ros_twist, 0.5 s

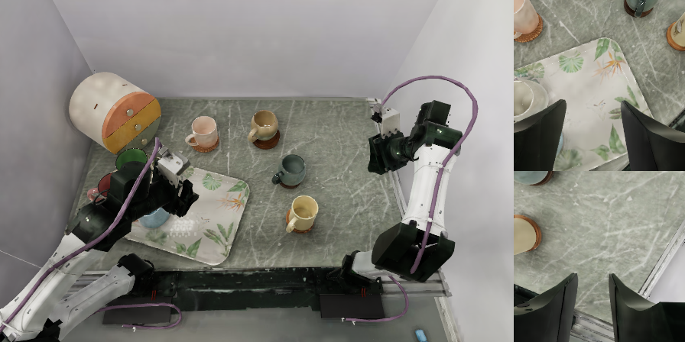R 276 -366 247, 50 26 -82, 45 -89 -1, 32. L 192 155 253, 67 -57 -47, -64 -77 1, 57. Camera -177 5 958, 51 -4 -86, -2 -100 4

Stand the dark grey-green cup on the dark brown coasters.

right_twist: {linear: {x: 0.000, y: 0.000, z: 0.000}, angular: {x: 0.00, y: 0.00, z: 0.00}}
right_gripper: {position: 0.032}
left_twist: {linear: {x: 0.000, y: -0.001, z: -0.001}, angular: {x: 0.00, y: 0.00, z: 0.00}}
left_gripper: {position: 0.057}
